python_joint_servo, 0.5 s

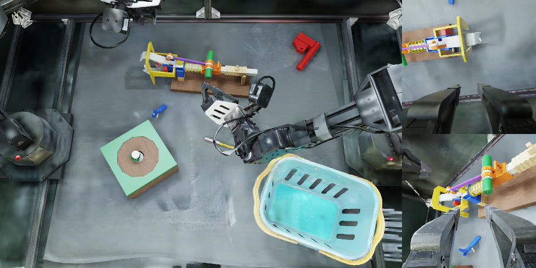R joints 10 21 25 89 -69 11, 122 -10 131, 87 42 -26, 6 -60 -80, 30. L joints 47 9 1 -7 74 151, 292 156 165, -3 -15 -99, 23 96 -15, 24. Camera -248 -5 862, 32 2 -95, 2 -100 -2
right.servo_j([0.172, 0.373, 0.443, 1.554, -1.212, 0.198])
right.gripper.move(0.030)
left.servo_j([0.812, 0.165, 0.024, -0.127, 1.285, 2.634])
left.gripper.move(0.024)

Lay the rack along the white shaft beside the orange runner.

right.servo_j([0.168, 0.202, 0.626, 1.464, -0.996, 0.055])
left.servo_j([0.878, 0.094, 0.070, 0.000, 1.395, 2.677])
left.gripper.move(0.022)
